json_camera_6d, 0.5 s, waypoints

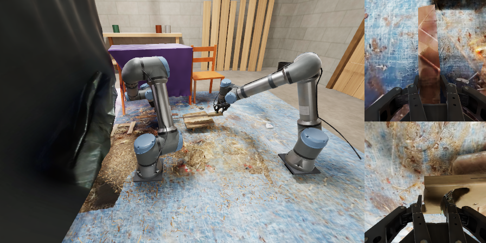R 338 -77 1304, 3 70 71, -100 5 0, 39. L -208 -64 1396, 37 75 55, 14 54 -83, 42. Camera 780, 0 -84 -54
{"right": {"position": [0.338, -0.077, 1.304], "rotation": [0.041, 0.707, -0.706, -0.999, 0.054, -0.005], "gripper": 0.039}, "left": {"position": [-0.208, -0.064, 1.396], "rotation": [0.919, -0.383, -0.094, 0.139, 0.537, -0.832], "gripper": 0.042}}

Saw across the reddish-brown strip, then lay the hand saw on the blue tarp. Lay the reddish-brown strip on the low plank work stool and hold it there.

{"right": {"position": [0.358, -0.096, 1.299], "rotation": [0.030, 0.559, -0.829, -0.999, 0.034, -0.013], "gripper": 0.000}, "left": {"position": [-0.203, -0.086, 1.380], "rotation": [0.913, -0.400, -0.082, 0.161, 0.536, -0.829], "gripper": 0.002}}
